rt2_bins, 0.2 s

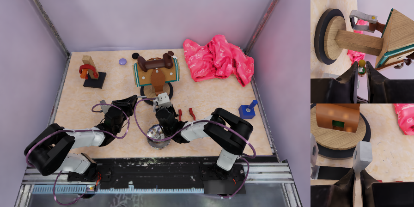R 317 -66 73, 95 6 -29, 15 -95 28, 8. L 327 100 135, 95 -18 -24, 25 4 97, 12. Camera -161 -26 951, 49 2 -87, 0 -100 -3

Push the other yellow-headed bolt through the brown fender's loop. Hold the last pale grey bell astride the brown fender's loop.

0 128 128 127 128 129 129 255 128 128 128 128 128 128 255
